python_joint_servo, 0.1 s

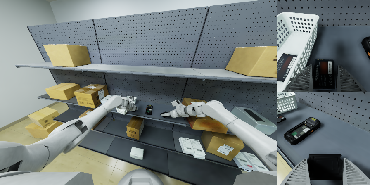R joints -61 -53 -10 -110 51 -57 8, 486 -246 47, 63 34 -70, 45 -89 -2, 80. L joints 32 27 42 -87 -66 52 32, 592 73 26, 68 -20 -71, -28 -96 0, 57. Base. Camera -106 26 592, 89 0 -46, 0 -100 0
right.servo_j([-1.063, -0.919, -0.170, -1.921, 0.885, -1.000, 0.139])
right.gripper.move(0.080)
left.servo_j([0.554, 0.466, 0.733, -1.520, -1.150, 0.909, 0.561])
left.gripper.move(0.057)
base.move(0.000, 0.000, 0.000)

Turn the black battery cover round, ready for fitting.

right.servo_j([-0.994, -1.017, -0.272, -1.828, 0.802, -0.874, 0.371])
right.gripper.move(0.068)
left.gripper.move(0.058)
